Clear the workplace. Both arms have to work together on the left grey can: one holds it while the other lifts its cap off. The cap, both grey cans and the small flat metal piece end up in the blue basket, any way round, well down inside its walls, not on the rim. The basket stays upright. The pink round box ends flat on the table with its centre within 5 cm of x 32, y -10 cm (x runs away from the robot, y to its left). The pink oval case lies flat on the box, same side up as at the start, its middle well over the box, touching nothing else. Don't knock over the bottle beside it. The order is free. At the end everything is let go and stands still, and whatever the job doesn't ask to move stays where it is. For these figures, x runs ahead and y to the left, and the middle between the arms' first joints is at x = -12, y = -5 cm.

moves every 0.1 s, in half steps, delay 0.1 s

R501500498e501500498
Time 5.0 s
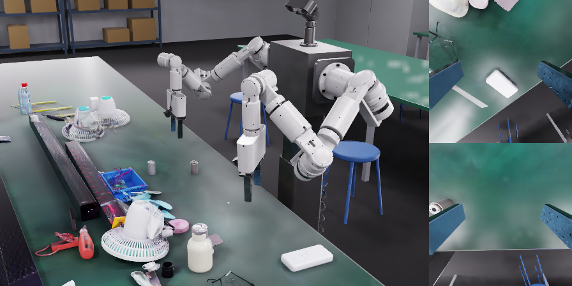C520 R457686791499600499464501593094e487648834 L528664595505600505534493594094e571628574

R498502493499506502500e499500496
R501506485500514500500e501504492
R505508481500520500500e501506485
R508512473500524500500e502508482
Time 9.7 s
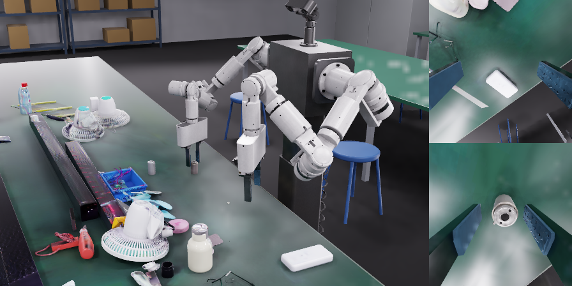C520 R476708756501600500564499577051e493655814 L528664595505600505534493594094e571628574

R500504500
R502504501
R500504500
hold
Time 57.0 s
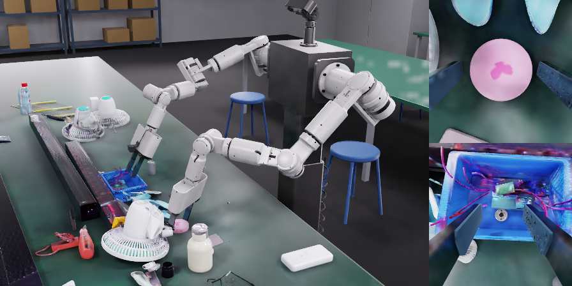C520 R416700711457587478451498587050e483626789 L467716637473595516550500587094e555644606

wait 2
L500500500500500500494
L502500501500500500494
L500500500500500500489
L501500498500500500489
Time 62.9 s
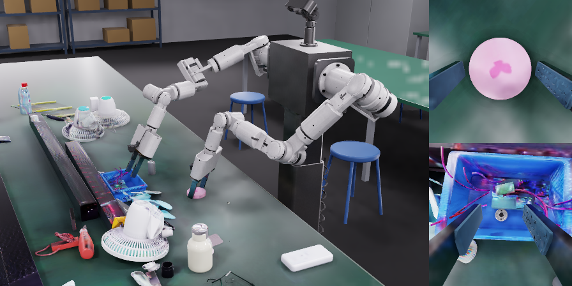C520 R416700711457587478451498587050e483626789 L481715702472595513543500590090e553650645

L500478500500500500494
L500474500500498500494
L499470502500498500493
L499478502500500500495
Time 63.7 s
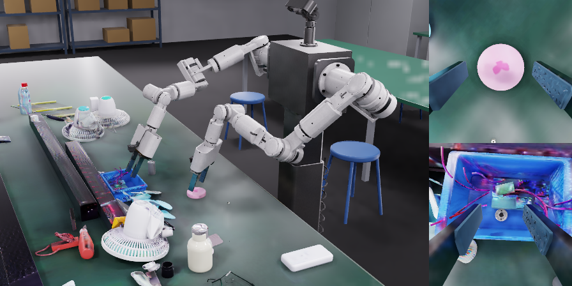C520 R416700711457587478451498587050e483626789 L481708702472595513542500591082e551648644

hold
L496502477502492501500e504508489
L485510412503466499500e516528463
L480518322503434499500e535548434
L488522242501410503500e555564407
L511518183498394506500e571566394
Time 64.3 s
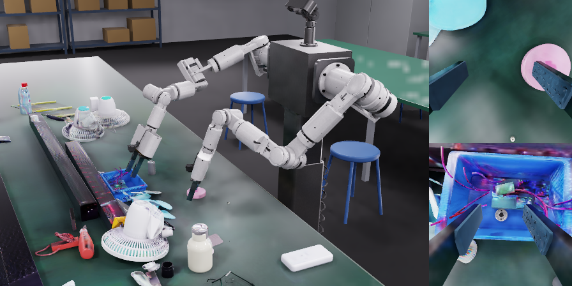C520 R416700711457587478451498587050e483626789 L477710669467594502500498600082e558655633

L546504157493388508500e581558395
L538498301494436506500e549530441
L552490323493442508500e546522449
L571478294491430512500e555524441
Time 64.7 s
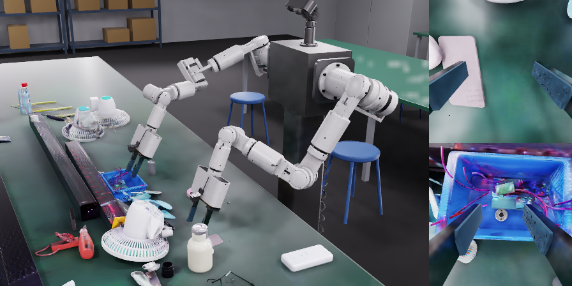C520 R416700711457587478451498587050e483626789 L485709617467592479442498582082e570664617

L565482332491446507500e545516453
L528492440497480503500e517506483
L506498489
hold
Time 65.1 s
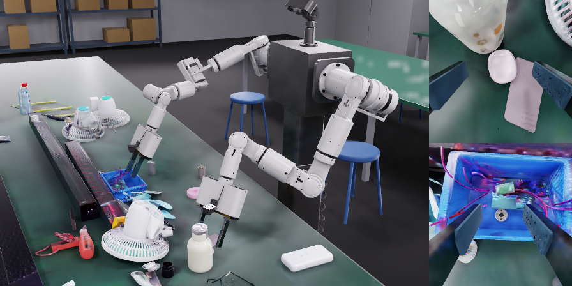C520 R416700711457587478451498587050e483626789 L494707595471590467424499565082e576667611

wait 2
L497506497500496500494
L495514496500492500494
L495516496500492500492
L497514497500494500494
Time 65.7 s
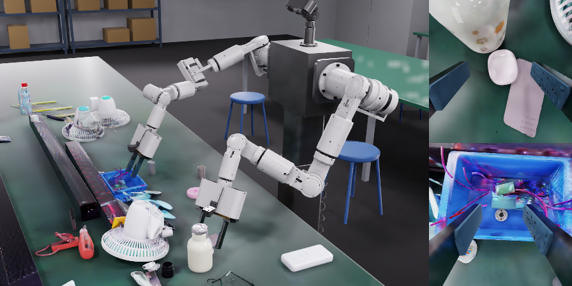C520 R416700711457587478451498587050e483626789 L494709595472590466422500563076e575667611

L496512499500494500500
L496510499500494500500
L498508499
L498508499500496500494
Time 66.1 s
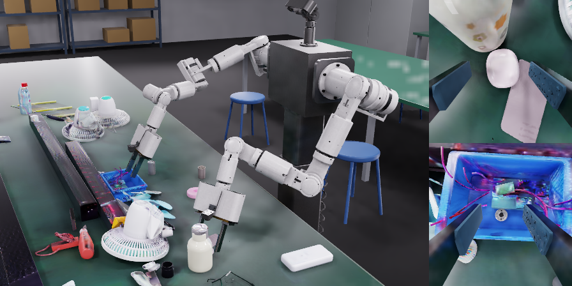C520 R416700711457587478451498587050e483626789 L493712594474590465420500559073e575667613

L498508499500494500494
L499506497500496500492
L499506497500496500494
L498506499
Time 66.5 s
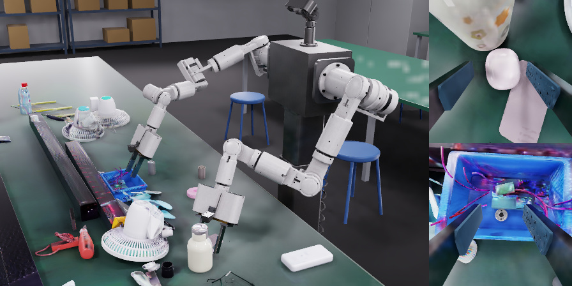C520 R416700711457587478451498587050e483626789 L493714594476590464417500556064e575667613

L498506499
L498504499500498500500
L498504499500496500500
L498504499
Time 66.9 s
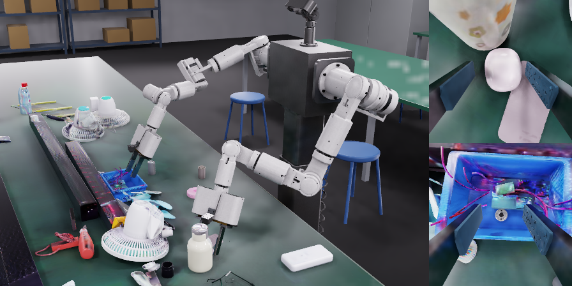C520 R416700711457587478451498587050e483626789 L493715594476590464417500555064e574667614

L498504499500498500500
L498504499
L498504499500496500500
L499506497
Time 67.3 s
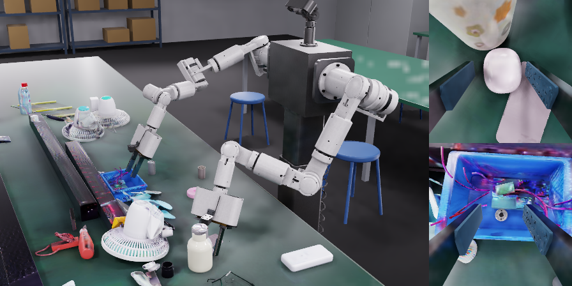C520 R416700711457587478451498587050e483626789 L492716594477590463416500554064e574667614

L498504499
L498504499500498500500
L498506499
hold
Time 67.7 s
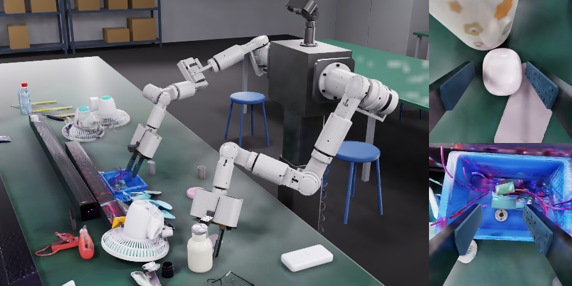C520 R416700711457587478451498587050e483626789 L492717594478590463415500552064e573666615

hold
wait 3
L498496499
L494494498
L496496499
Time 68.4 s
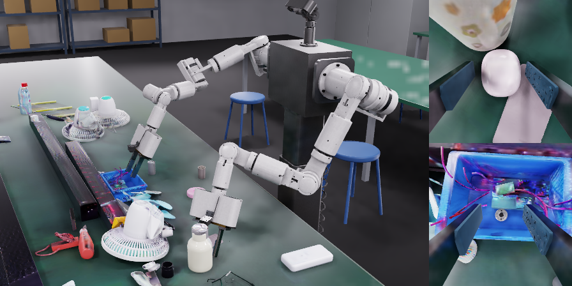C520 R416700711457587478451498587050e483626789 L491716593477590463414500552064e573666615

hold
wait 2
L500500500500498500495
L500500500500498500495
L500500500500500500491
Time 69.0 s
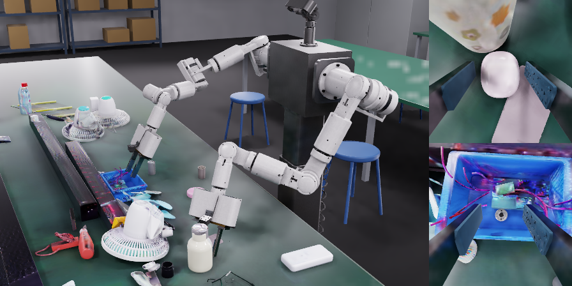C520 R416700711457587478451498587050e483626789 L491716593478590463414500551061e573666615

L500500500500500500491
L500500500500500500491
L500500500500500500491
L500500500500500500491
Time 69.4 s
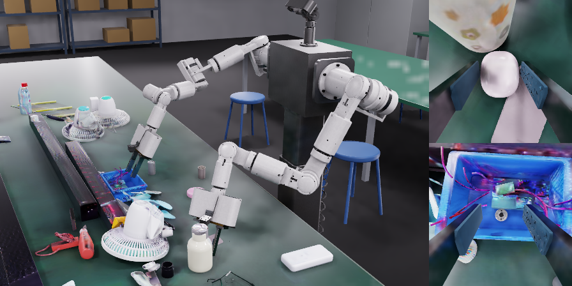C520 R416700711457587478451498587050e483626789 L491716593478590463414500551050e573666615

L500500500500500500491
L500500500500500500491
L500498500500500500495
L500500500500500500495
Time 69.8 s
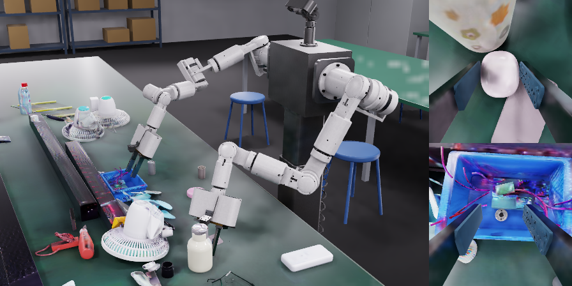C520 R416700711457587478451498587050e483626789 L491716593478590463414500551048e573666615

L500500500500500500495
L500500500500500500506
hold
hold
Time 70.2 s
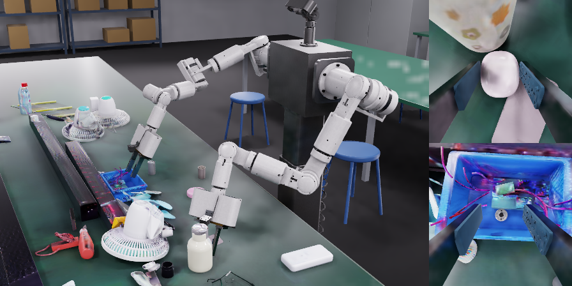C520 R416700711457587478451498587050e483626789 L491716593478590463414500551048e572666615

L500488500
L500476500
L498482499
L500482500
L500476500
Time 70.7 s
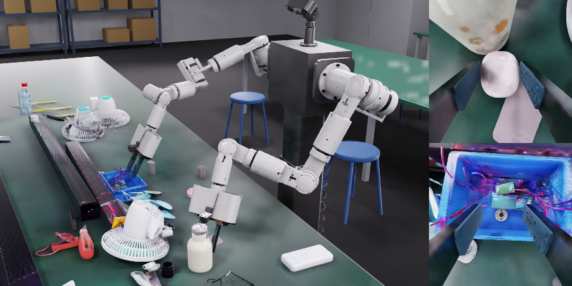C520 R416700711457587478451498587050e483626789 L491713593478590463414500551048e571665615

L500472500
L500484500
L500496500
hold
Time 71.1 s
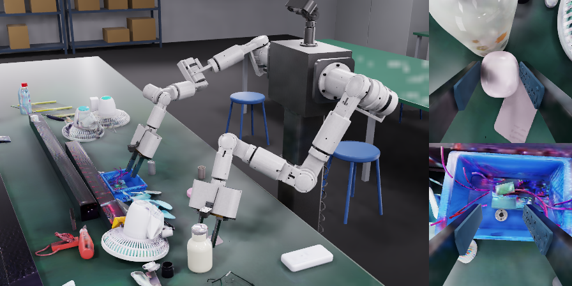C520 R416700711457587478451498587050e483626789 L491709593478590463414500551048e570664615

hold
L492502516500506500500e498500506
L473508563501526498500e491500518
L453514623504550495500e483498534
L441514679506570494500e476494549
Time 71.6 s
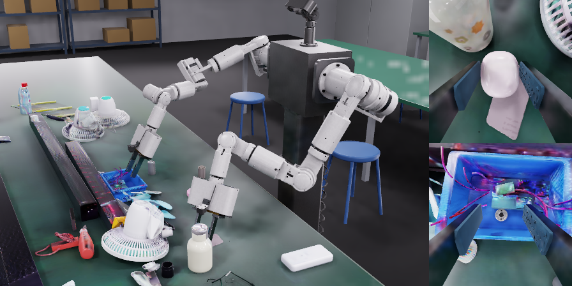C520 R416700711457587478451498587050e483626789 L487709602474590466422501563048e569664617

L443510720506584494500e472490560
L454502749505594498500e472488566
L471492762504596501500e474486571
L492484757503592503500e476482572
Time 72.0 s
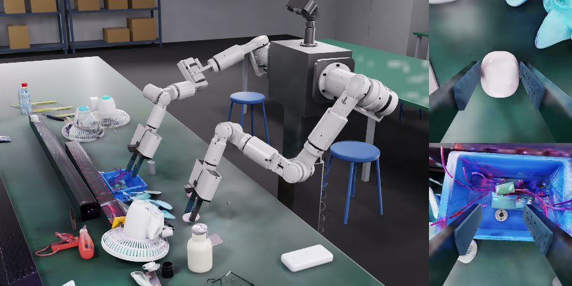C520 R416700711457587478451498587050e483626789 L477711650463592491476500597048e563662630

L507478737502586507500e479480565
L518474700501572509500e484482556
L522478649502554507500e489486543
L517486589501532504500e495492526
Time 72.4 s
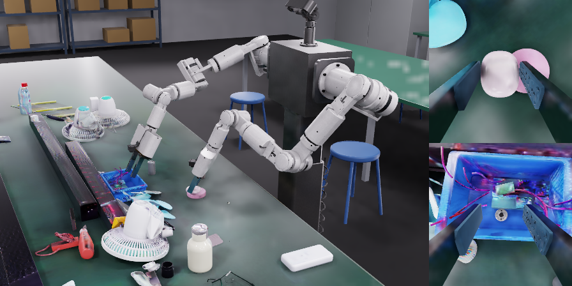C520 R416700711457587478451498587050e483626789 L479706696460590515534499594048e559658642

L507494532501510503500e498496510
L502498505
hold
hold
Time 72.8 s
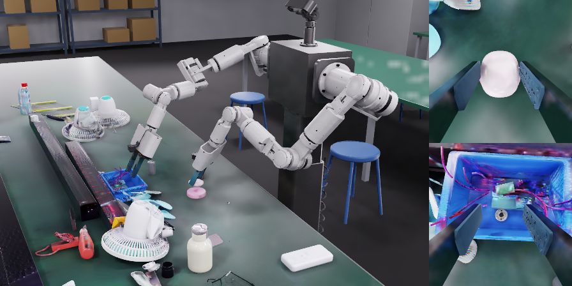C520 R416700711457587478451498587050e483626789 L480705703460590519543500591048e559657645

hold
L500514500499500497500
L500524500
L499522502
L500518500
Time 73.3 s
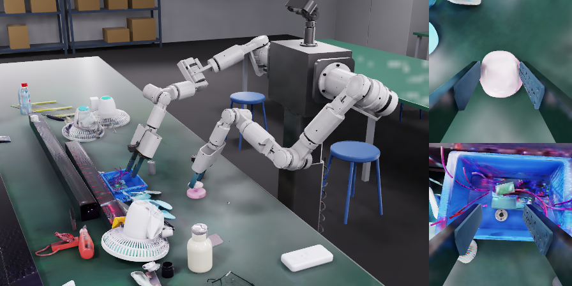C520 R416700711457587478451498587050e483626789 L480707703461590519542500591048e559657645

L500518500
L500514500
L500508500
L500504500500502500516
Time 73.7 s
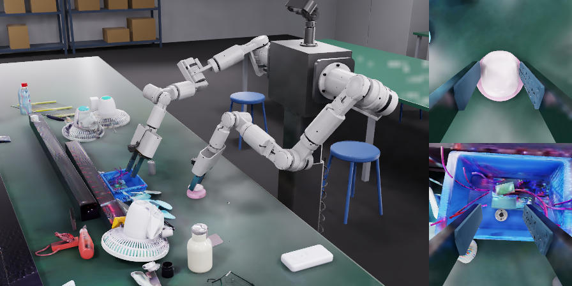C520 R416700711457587478451498587050e483626789 L479710703460590519542499591048e560658645

L500502500500502500516
L500502500500500500509e506504506
Le505504508
hold
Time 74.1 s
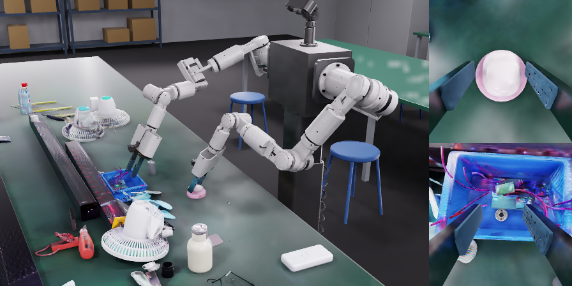C520 R416700711457587478451498587050e483626789 L479711703460590519543500590063e560659645

hold
L501488498
L500476500
L500478500
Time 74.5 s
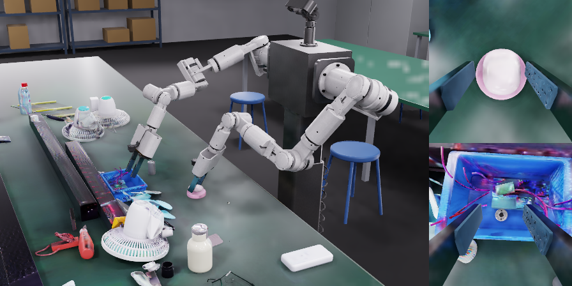C520 R416700711457588478451498587050e483626789 L480710703461590519543500590063e560659645

L500478500
L500474500
L497470501
L497478501
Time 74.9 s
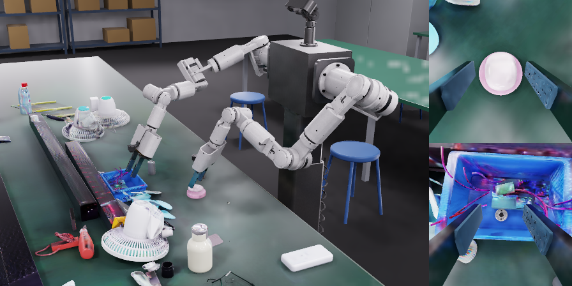C520 R416700711457588478451498587050e483626789 L480705703461590519543500590063e559657646

L500490500
hold
hold
hold
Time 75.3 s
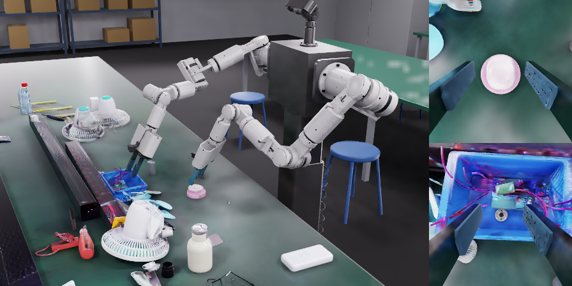C520 R416700711457588478451498587050e483626789 L480703703461590519543500590063e558656645

hold
L504498484501498498500e499500491
L512490438499490491500e498502465
L526480382499482485500e496500435
L539462342498478482500e498498408
L551444319496476482500e499490393
